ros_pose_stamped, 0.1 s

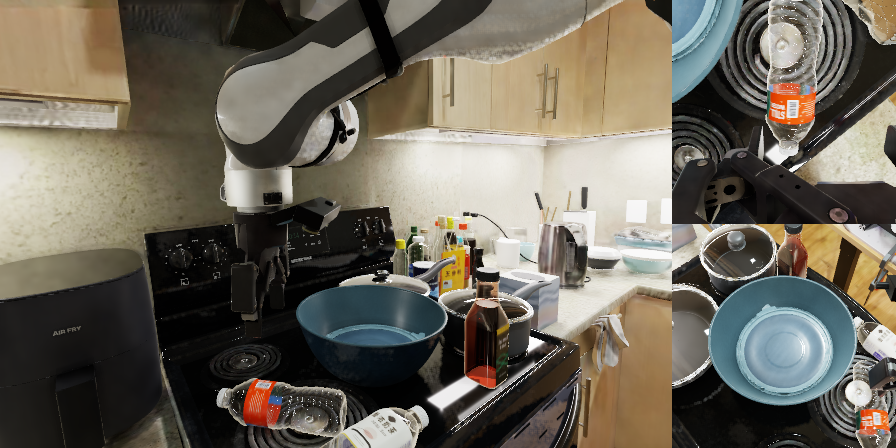R 610 308 190, 3 1 -100, -71 70 -1, 88. Camera 179 481 392, 81 -57 -14, -58 -81 -4
pose: {position: {x: 0.6098, y: 0.3083, z: 0.1902}, orientation: {x: -0.385, y: 0.923, z: -0.002, w: 0.013}}
gripper: {position: 0.0881}

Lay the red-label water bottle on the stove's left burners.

pose: {position: {x: 0.6051, y: 0.3086, z: 0.1917}, orientation: {x: -0.383, y: 0.924, z: 0.002, w: 0.001}}
gripper: {position: 0.0884}
